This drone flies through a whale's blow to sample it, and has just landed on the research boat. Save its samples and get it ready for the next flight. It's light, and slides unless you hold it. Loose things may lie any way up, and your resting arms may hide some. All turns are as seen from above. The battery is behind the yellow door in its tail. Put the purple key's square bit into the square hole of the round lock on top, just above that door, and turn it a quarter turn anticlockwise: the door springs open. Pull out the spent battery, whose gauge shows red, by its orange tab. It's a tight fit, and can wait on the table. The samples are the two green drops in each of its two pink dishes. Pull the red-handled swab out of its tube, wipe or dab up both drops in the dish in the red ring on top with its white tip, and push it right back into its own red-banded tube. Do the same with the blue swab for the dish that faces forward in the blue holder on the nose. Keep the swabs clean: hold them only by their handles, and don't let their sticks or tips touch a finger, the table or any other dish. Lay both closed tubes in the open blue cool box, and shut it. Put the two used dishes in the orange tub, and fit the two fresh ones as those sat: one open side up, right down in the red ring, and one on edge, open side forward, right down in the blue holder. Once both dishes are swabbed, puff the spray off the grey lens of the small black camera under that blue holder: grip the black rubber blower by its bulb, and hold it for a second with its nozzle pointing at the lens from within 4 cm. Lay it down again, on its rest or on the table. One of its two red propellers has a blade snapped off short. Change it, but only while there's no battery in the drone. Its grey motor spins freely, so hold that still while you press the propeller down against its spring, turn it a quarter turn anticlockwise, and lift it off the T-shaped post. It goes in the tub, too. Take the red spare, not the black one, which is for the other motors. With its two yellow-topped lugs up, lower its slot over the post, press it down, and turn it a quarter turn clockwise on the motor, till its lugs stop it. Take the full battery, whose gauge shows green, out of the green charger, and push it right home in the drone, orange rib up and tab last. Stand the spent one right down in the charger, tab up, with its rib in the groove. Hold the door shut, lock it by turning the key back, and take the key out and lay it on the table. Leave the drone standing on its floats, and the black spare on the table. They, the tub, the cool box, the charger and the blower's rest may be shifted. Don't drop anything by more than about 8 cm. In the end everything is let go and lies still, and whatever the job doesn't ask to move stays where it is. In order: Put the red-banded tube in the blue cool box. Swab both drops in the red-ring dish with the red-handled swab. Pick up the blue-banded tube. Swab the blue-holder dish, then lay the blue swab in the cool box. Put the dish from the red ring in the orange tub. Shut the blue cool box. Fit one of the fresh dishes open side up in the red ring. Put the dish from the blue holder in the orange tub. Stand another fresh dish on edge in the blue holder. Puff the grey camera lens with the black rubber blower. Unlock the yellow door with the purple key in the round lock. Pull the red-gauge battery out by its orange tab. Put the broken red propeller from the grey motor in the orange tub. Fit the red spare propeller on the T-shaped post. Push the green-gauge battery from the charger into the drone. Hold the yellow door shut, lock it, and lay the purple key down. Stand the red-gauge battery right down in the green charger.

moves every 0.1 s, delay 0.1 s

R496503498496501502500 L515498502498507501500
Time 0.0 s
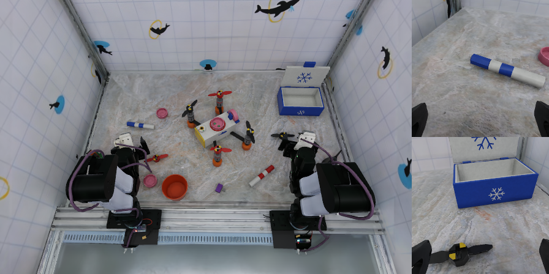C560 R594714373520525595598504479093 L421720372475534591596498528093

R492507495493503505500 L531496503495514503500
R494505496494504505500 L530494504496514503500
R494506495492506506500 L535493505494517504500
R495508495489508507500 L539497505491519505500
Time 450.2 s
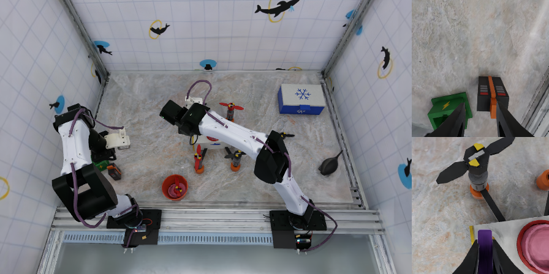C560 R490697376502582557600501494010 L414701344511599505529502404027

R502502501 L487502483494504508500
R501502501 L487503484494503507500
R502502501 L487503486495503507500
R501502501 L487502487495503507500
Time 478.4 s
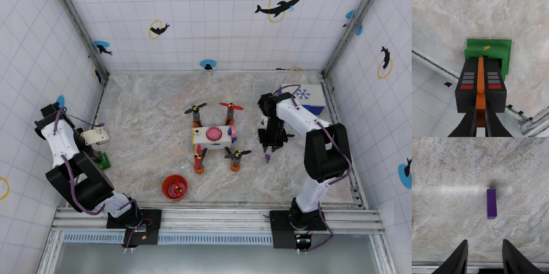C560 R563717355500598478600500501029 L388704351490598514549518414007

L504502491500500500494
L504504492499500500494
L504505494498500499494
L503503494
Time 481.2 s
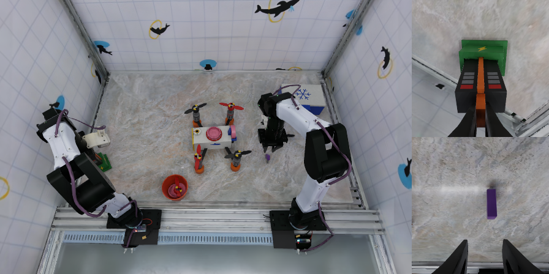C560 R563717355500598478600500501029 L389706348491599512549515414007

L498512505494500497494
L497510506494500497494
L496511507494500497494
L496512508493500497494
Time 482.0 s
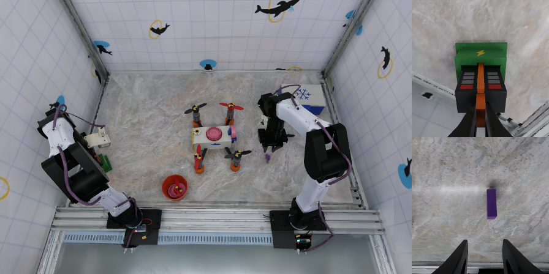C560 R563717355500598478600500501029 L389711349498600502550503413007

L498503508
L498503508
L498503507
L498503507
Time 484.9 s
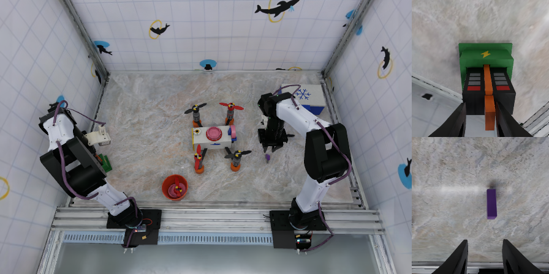C560 R563717355500598478600500501029 L387711352497600500551502414025

L506460494
L507460492
L509460488497500497500
L511472486496500497500
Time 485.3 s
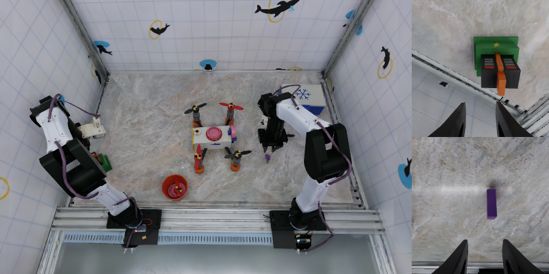C560 R563717355500598478600500501029 L386701354495600503551505414026

L512484485496500496500
L512493484495500496500
L511494487496500497500
L509494489497500497500
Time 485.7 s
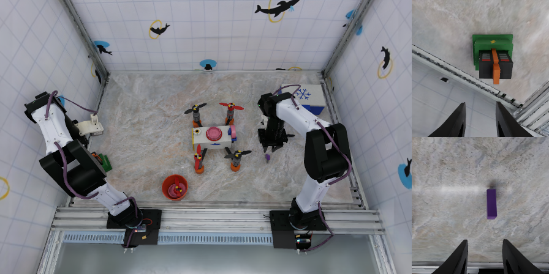C560 R563717355500598478600500501029 L386697353495600502551504414026

L509494489498500497500
L507494491
L505494494
L503494496
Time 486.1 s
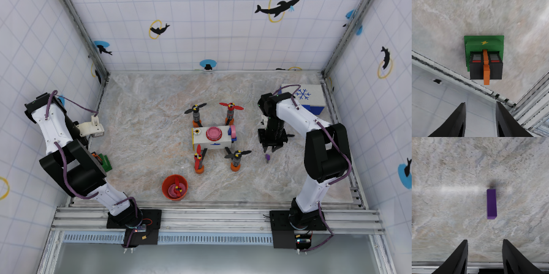C560 R563717355500598478600500501029 L388697351498600498551499414026

L501494499
L500494500
L500495501
L500497502
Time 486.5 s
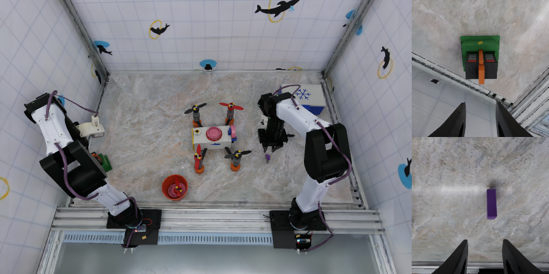C560 R563717355500598478600500501029 L389696350498600499551500414026

L500499502
hold
hold
hold
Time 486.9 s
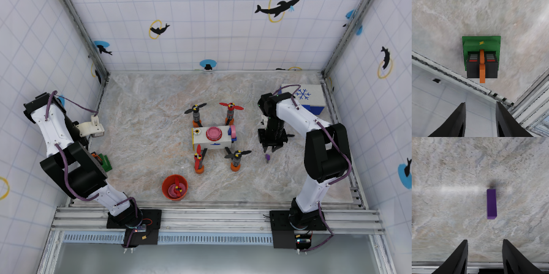C560 R563717355500598478600500501029 L389695350498600500551501414026

hold
hold
hold
hold
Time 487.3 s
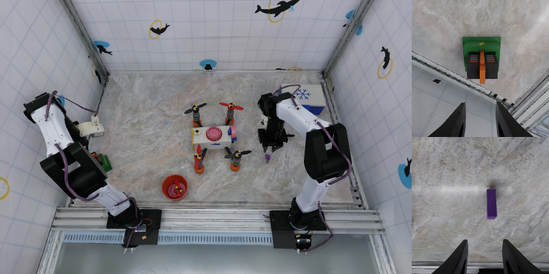C560 R563717355500598478600500501029 L389695350498600500551501414026

hold
hold
hold
hold
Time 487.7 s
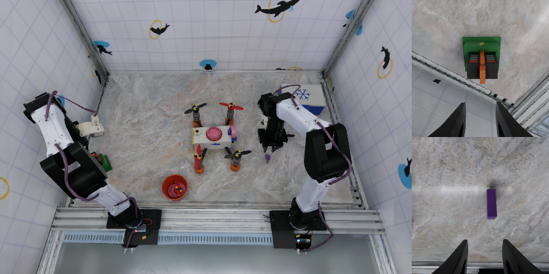C560 R563717355500598478600500501029 L389695350498600500551501414026

hold
hold
hold
hold
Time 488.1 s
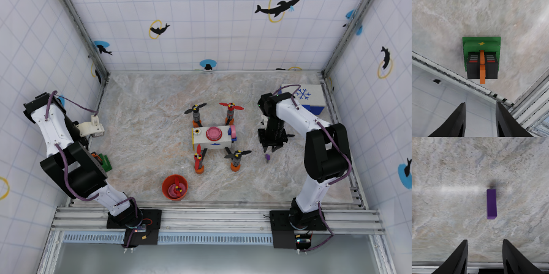C560 R563717355500598478600500501029 L389695350498600500551501414026

done
